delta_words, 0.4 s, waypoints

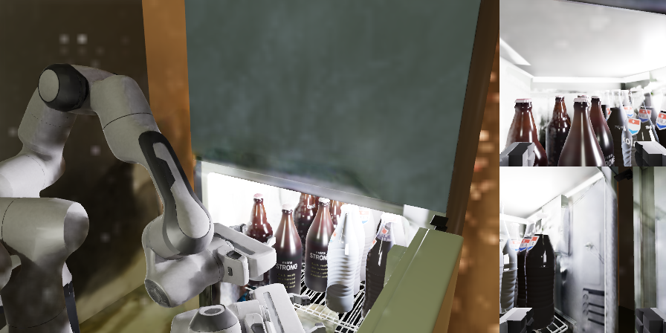R 130 551 703, 98 -3 18, 18 0 -98, 78. L 15 449 864, 69 -9 71, 72 1 -70, 77. Camera 684, 0 31 95, 100 0 0

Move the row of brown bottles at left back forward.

R right 0 tipaway 0 close 1 L left 12 up 10 away 4 tipnear 1 ccw 1 open 1
